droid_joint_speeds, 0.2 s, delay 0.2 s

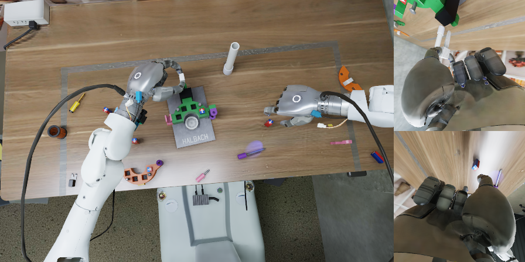R joints -21 -67 -40 -82 -34 60 18, 484 -241 113, 2 3 -100, -68 -73 -4, 37, tips -56 -138 236, -56 -184 236, -27 -142 136, -6 -143 132, 16 -145 128. L joints 41 35 27 -103 21 13 -16, 620 44 181, 12 -67 -73, 99 14 4, 20, tips -46 155 224, -46 183 226, -21 153 128, -1 156 123, 20 157 118. Camera 347 29 888, 16 -2 -99, -11 -99 0

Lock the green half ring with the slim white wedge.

[0.00, 0.00, 0.00, 0.00, 0.00, 0.00, 0.00, 0.62, 0.000, 0.000, 0.000, 0.000, 0.000, 0.000, 0.000, 0.000, 0.000, 0.000, 0.000, 0.000, 0.000, 0.000, 0.000, 0.02, -0.03, 0.01, 0.06, -0.01, -0.04, 0.05, 0.96, 0.000, 0.000, 0.000, 0.000, 0.000, 0.000, 0.000, 0.000, 0.000, 0.000, 0.000, 0.000, 0.000, 0.000, 0.000]
